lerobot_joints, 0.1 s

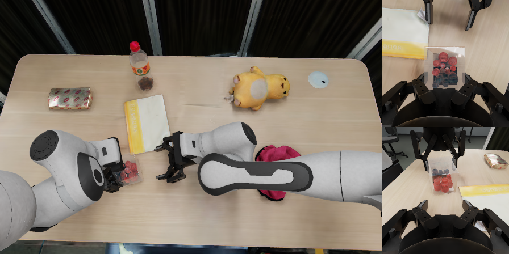R joints 124 -72 -119 -140 -29 165 -126, 404 63 45, -14 80 -58, 98 18 0, 85. L joints -11 1 -1 -162 -42 165 55, 369 187 62, 7 -19 -98, -94 -33 0, 80. Camera 189 -66 904, 38 3 -93, 5 -100 -1
{"right_j1.pos": 124.3, "right_j2.pos": -72.5, "right_j3.pos": -119.1, "right_j4.pos": -140.2, "right_j5.pos": -29.3, "right_j6.pos": 165.3, "right_j7.pos": -126.3, "right_grip.pos": 100, "left_j1.pos": -10.5, "left_j2.pos": 0.5, "left_j3.pos": -1.3, "left_j4.pos": -161.9, "left_j5.pos": -42.3, "left_j6.pos": 164.7, "left_j7.pos": 54.8, "left_grip.pos": 94}

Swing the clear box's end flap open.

{"right_j1.pos": 127.7, "right_j2.pos": -73.5, "right_j3.pos": -121.1, "right_j4.pos": -139.4, "right_j5.pos": -29.7, "right_j6.pos": 168.2, "right_j7.pos": -125.9, "right_grip.pos": 100, "left_j1.pos": -11.1, "left_j2.pos": 0.0, "left_j3.pos": -0.8, "left_j4.pos": -162.6, "left_j5.pos": -42.5, "left_j6.pos": 165.0, "left_j7.pos": 54.9, "left_grip.pos": 47}
